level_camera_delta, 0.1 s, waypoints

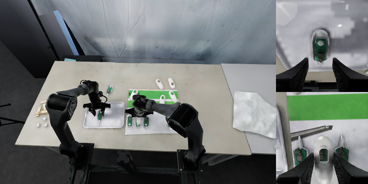R -5 875 409, -2 99 17, 100 2 -4, 37. L -261 885 423, 1 95 -31, 100 -2 -2, 49. Camera 931, -1 83 55, 100 1 0

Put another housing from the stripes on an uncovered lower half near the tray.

R493523483499500498494 L500500499500500500501
